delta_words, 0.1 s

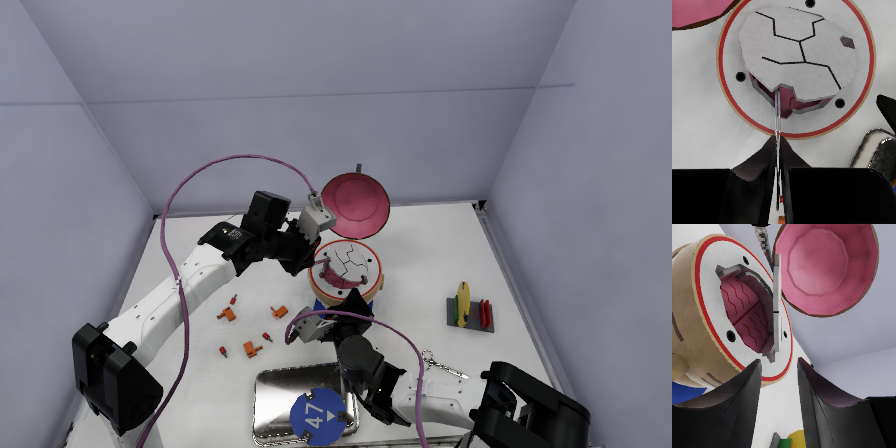R 16 682 366, -23 5 97, 48 -86 16, 30. L -72 652 443, 61 68 41, 56 0 -83, 4. Camera 878, -2 76 65, 100 2 0

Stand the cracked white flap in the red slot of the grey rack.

R left 6 down 1 away 19 ccw 2 open 1 L left 1 down 3 tipleft 1 close 4
